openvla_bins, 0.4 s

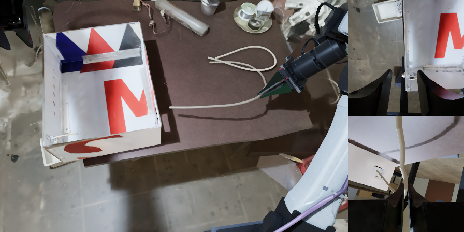R 242 -63 659, -61 43 66, 57 82 -1, 6. L -312 -150 486, -11 12 99, 98 -13 13, 39. Camera 655, 7 -42 -90

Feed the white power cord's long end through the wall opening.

128 128 128 128 129 128 0 128 128 128 128 128 128 117
